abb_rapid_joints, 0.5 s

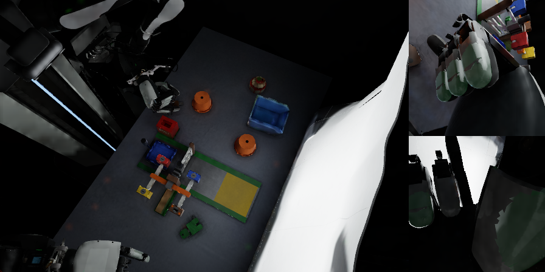R joints -36 -26 46 1 25 -66, 425 -265 174, 10 42 -90, -91 -34 -25, 95, tips 29 132 73, 30 10 82, 22 75 8, 38 73 -4, 53 71 -16. L joints 95 -71 36 -11 -89 167, 241 252 30, 49 33 -81, 55 -83 0, 47, tips 26 -109 80, 25 -36 83, 19 -74 16, 36 -73 4, 52 -73 -8. Camera 571 -108 850, -18 32 -93, 87 49 0
T_ROB_R: MoveAbsJ [-35.9,-26.1,45.9,1.4,25.1,-66.1], vmax, fine, tool0;
T_ROB_R: g_MoveTo 95.0;
T_ROB_R: Set_thumb [29.1,131.8,73.4];
T_ROB_R: Set_index [29.9,10.4,82.2];
T_ROB_R: Set_middle [21.8,75.0,8.3];
T_ROB_R: Set_ring [38.1,72.7,-4.3];
T_ROB_R: Set_little [53.3,70.7,-16.2];
T_ROB_L: MoveAbsJ [94.7,-71.1,36.4,-10.7,-88.9,166.6], vmax, fine, tool0;
T_ROB_L: g_MoveTo 47.4;
T_ROB_L: Set_thumb [25.7,-108.7,80.2];
T_ROB_L: Set_index [25.5,-35.7,83.3];
T_ROB_L: Set_middle [19.0,-73.7,16.0];
T_ROB_L: Set_ring [35.5,-73.3,4.2];
T_ROB_L: Set_little [51.6,-73.1,-7.6];

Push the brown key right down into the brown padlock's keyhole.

T_ROB_L: MoveAbsJ [94.5,-74.8,40.9,-10.0,-88.6,165.5], vmax, fine, tool0;
T_ROB_L: g_MoveTo 44.1;
T_ROB_L: Set_thumb [25.7,-108.9,80.2];
T_ROB_L: Set_index [25.5,-35.5,83.4];
